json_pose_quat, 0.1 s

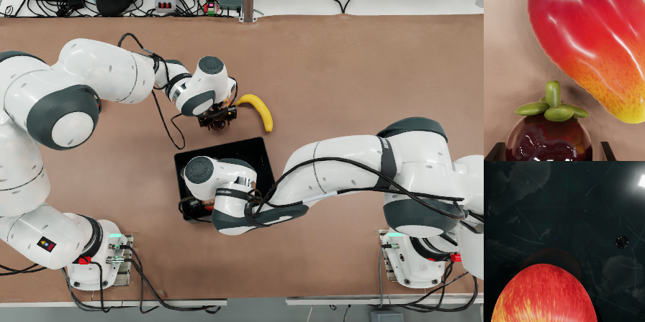R 120 141 39, 0 -1 -100, 37 -93 1, 69. L 426 131 27, 0 1 -100, 27 -96 -1, 74. Camera -95 51 1028, 35 -1 -94, -1 -100 1
{"right": {"position": [0.120, 0.141, 0.039], "rotation": [0.006, 0.983, 0.186, -0.001], "gripper": 0.069}, "left": {"position": [0.426, 0.131, 0.027], "rotation": [0.005, -0.991, -0.136, 0.001], "gripper": 0.074}}

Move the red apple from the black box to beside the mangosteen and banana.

{"right": {"position": [0.121, 0.147, 0.033], "rotation": [0.003, 0.982, 0.186, -0.005], "gripper": 0.029}, "left": {"position": [0.427, 0.130, 0.026], "rotation": [-0.002, -0.991, -0.135, -0.003]}}
